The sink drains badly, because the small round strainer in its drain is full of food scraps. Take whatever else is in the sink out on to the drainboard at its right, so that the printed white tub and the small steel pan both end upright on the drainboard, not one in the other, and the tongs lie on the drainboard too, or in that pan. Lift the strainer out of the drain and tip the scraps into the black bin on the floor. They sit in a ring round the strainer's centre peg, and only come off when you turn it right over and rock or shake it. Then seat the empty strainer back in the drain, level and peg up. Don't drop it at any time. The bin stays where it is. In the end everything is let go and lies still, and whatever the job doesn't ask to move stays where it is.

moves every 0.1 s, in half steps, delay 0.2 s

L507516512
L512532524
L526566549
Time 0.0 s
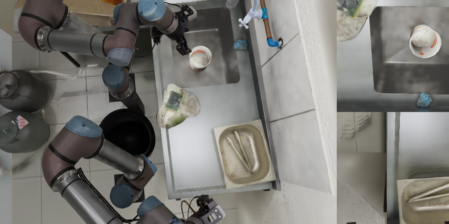C582 R541737187547588506489499599087 L520736359547588505490500600087

L539594569
L549624591
L557644608
L562658619
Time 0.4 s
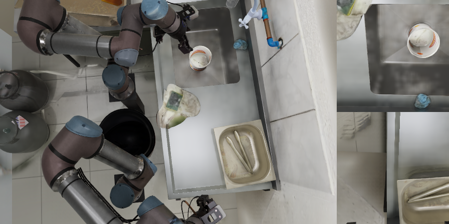C582 R541737187547588506489499599087 L524744365547588505490500600087

L562664626
L563668628
L563670628
L563672628
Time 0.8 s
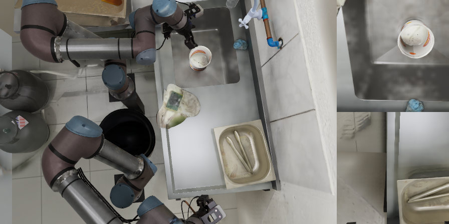C582 R541737187547588506489499599087 L532763379547588505490500600087

L563672628
L562676626499500502500
L559678623499500504500
L557684616499500510460
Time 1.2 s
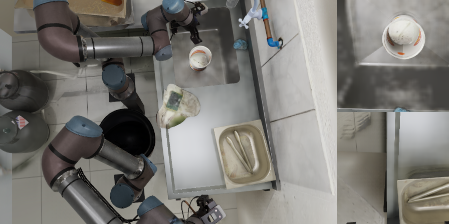C582 R541737187547588506489499599087 L539781393547588505490500600087

L552688610498500514460
L547694599498500522460
L542700587496500528490
L529710566495500540471
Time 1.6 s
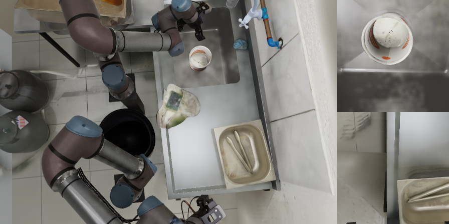C582 R541737187547588506489499599087 L547805408543590504490500600074

L519716549494498550485
L508710529492498558500
L501704517491498560500
L498670506493500554500
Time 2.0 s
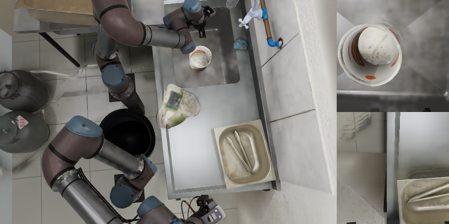C582 R541737187547588506489499599087 L551830416527596502490500599046

L497638503493500546500
L496594501496500530500
L498558499498500520500
L498532499499500510500
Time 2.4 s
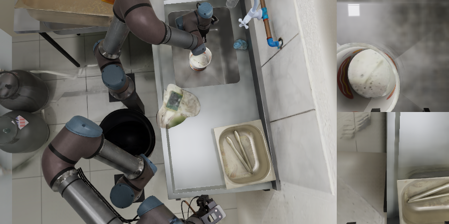C582 R541737187547588506489499599087 L550848417507600499490501599045

L500516500
L500508500
L500504500
hold
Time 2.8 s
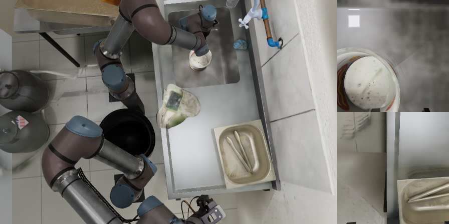C582 R541737187547588506489499599087 L550853417501600499489501599045

L500518500
L500536500
L502568499
L502594499
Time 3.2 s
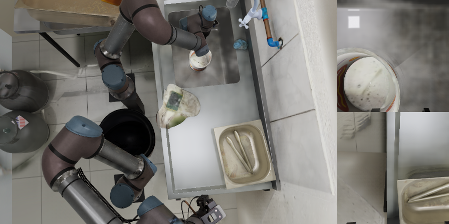C582 R541737187547588506489499599087 L550855417501600499489501599045

L501604498
L499604498
L499600498
L499594498
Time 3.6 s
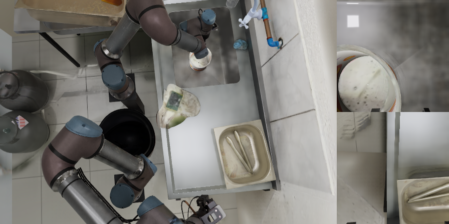C582 R541737187547588506489499599087 L551866417501600499489501599045

L499584498
L500574500
L500552500
L500534500
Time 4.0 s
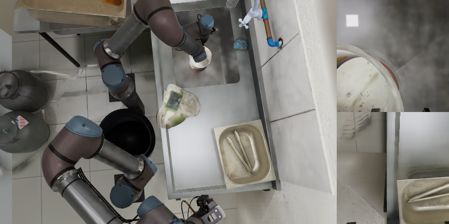C582 R541737187547588506489499599087 L550876416500600499489501599045

L500520500500500500460
L500510500500500500460
L502504501500500500460
hold
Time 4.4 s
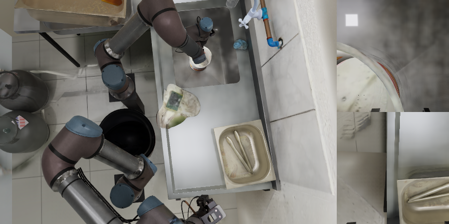C582 R541737187547588506489499599087 L550881416500600499489501599045

L502498501500500500467
L500498500500500500482
L500498500500500500495
L500498500500500500495
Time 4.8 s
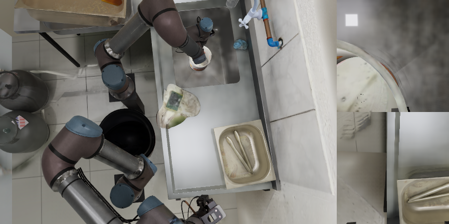C582 R541737187547588506489499599087 L551881416500600499489501599005

hold
hold
L500478500
L500458500
L499430498
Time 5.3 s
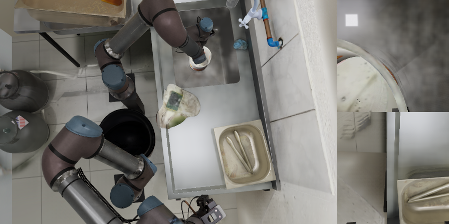C582 R541737187547588506489499599087 L550881416500600499489501599004

L497408495
L494378484
L493352475
L489326466
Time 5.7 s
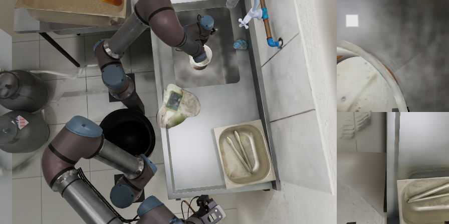C582 R541737187547588506489499599087 L550874416500600499489501599004

L485308458
L484296454
L483290451
L483288443502500501496
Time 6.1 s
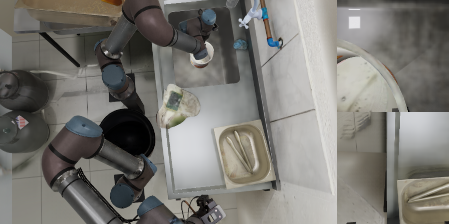C582 R541737187547588506489499599087 L549851412500600499489501599004

L484288437
L490296418
L495304401
L505332371
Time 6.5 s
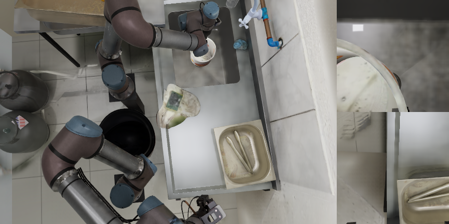C582 R541737187547588506489499599087 L548826405500600499489501599004

L513356344
L526398320
L535432304
L546460295
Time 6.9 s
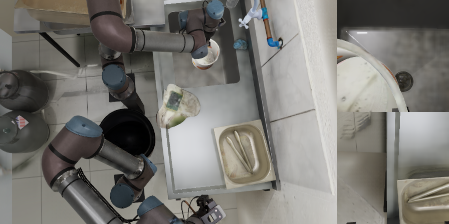C582 R541737187547588506489499599087 L549806389500600500489500599004

L553478291
L562490289
L570496289
L582502292
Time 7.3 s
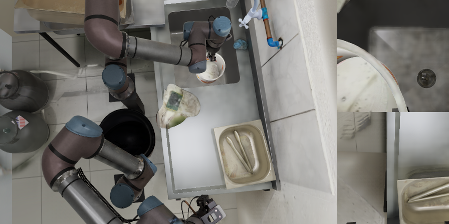C582 R541737187547588506489499599087 L554802364500600500489500599004

L589508295
L589514309
L588520323
L568538363
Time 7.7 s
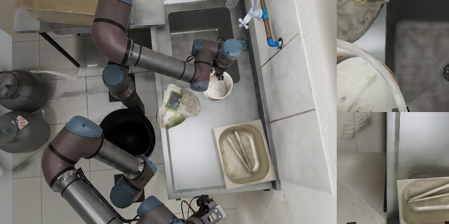C582 R541737187547588506489499599087 L564801340500600500489500599004

L551554402
L532560438
L518560466
L509554482
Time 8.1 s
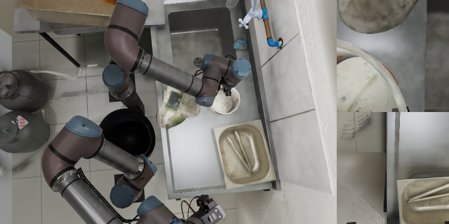C582 R541737187547588506489499599087 L571805325500600500489500599004

L502550492
L501536496
L501526498
L501516498
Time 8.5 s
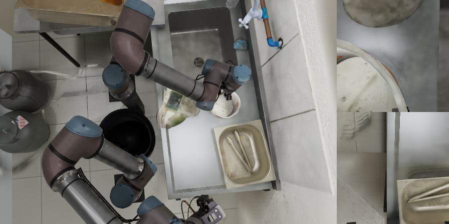C582 R541737187547588506489499599087 L573812322500600500489500599004

L501510498
L500506500
L500504500
hold
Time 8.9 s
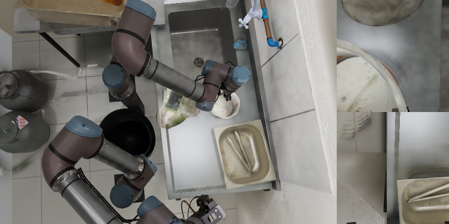C582 R541737187547588506489499599087 L573813322500600500489500599004

hold
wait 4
L500500500502500501536
L500500500502500501536
L500498500502500501536
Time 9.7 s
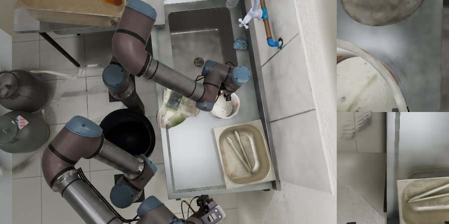C582 R541737187547588506489499599087 L573814322500600500489500599004

L500498500500500500536
L502476499500500500525
L502456499500500500511
L499422504
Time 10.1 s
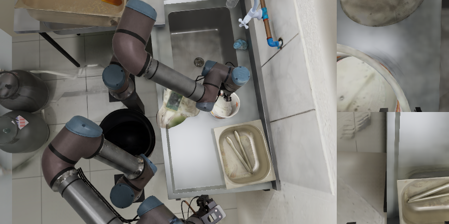C582 R541737187547588506489499599087 L573814322500600500489500599034

L497394510
L482400543498500499481
L469412572498500499481
L450444617498500499481
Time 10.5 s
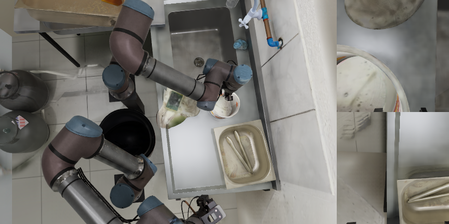C582 R541737187547588506489499599087 L573805323499600501489499599040

L437472650
L425498676500500500493
L419514689
L422534696
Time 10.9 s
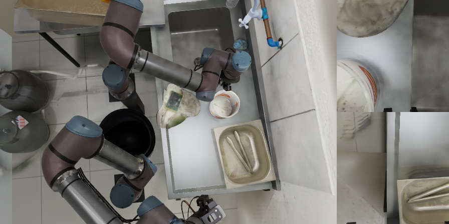C582 R541737187547588506489499599087 L567799337499600500489500599020

L423550699
L433576693
L443594687
L457620675
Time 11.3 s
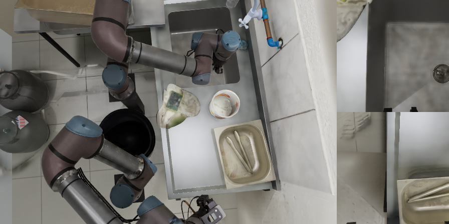C582 R541737187547588506489499599087 L558803361499600500489500599020

L468642664
L479662646
L490676632
L497690612
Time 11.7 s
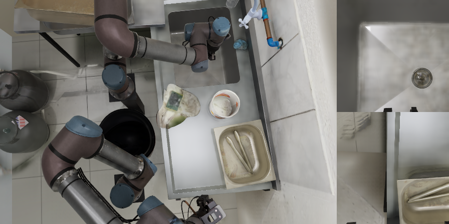C582 R541737187547588506489499599087 L554818382500600500489500599020

L506698595
L514706577
L520712560
L522706546
